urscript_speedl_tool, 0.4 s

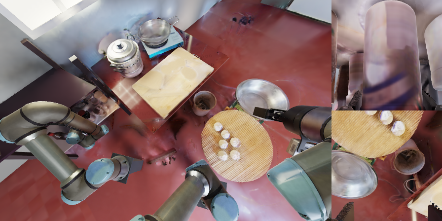R 328 423 146, 13 87 48, -97 2 23, 87. L -828 900 357, -37 47 80, -91 0 -42, 71. Camera 1029, -9 93 37, 99 10 0

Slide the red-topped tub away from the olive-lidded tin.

speedl(in_tool([0.000, 0.000, 0.000, 0.00, 0.00, 0.00]), a=5) # right
rq_move(1) # right
speedl(in_tool([-0.058, -0.056, 0.114, -0.23, 0.01, -0.12]), a=5) # left
rq_move(128) # left
